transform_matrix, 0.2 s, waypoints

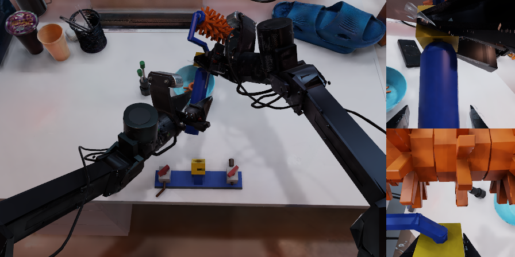R 483 13 249, 44 79 -43, 31 -59 -75, 34. L 419 24 206, 79 -57 -24, -44 -79 44, 50. Camera 17 -3 843, 46 5 -89, 5 -100 -3
right matrix: 0.842 0.306 0.444 0.483 -0.202 -0.585 0.785 0.013 0.500 -0.751 -0.431 0.249; gripper: 0.034
left matrix: 0.435 -0.441 0.785 0.419 0.237 -0.785 -0.572 0.024 0.869 0.435 -0.237 0.206; gripper: 0.050

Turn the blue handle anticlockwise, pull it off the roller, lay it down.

right matrix: 0.841 0.313 0.442 0.482 -0.195 -0.586 0.786 0.013 0.505 -0.747 -0.432 0.250; gripper: 0.024
left matrix: 0.431 -0.436 0.790 0.423 0.248 -0.785 -0.568 0.022 0.868 0.440 -0.231 0.207; gripper: 0.021
